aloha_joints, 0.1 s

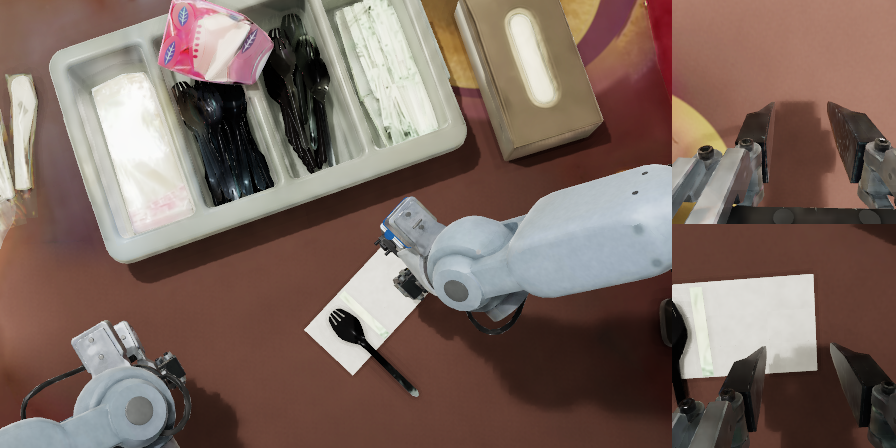R joints 6 53 -101 101 106 -18 36, 310 -134 73, 14 10 -99, 57 -82 0, 44. L joints 30 -30 62 -117 -118 -8 -62, 235 221 113, 16 6 -99, 35 -94 0, 35. Camera 168 2 1349, 17 -3 -99, -20 -98 0
[0.518, -0.523, 1.085, -2.046, -2.053, -0.142, -1.090, 0.34, 0.103, 0.923, -1.754, 1.765, 1.845, -0.314, 0.635, 0.43]

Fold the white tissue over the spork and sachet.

[0.518, -0.523, 1.085, -2.047, -2.053, -0.142, -1.090, 0.35, 0.074, 0.949, -1.757, 1.690, 1.827, -0.304, 0.590, 0.27]
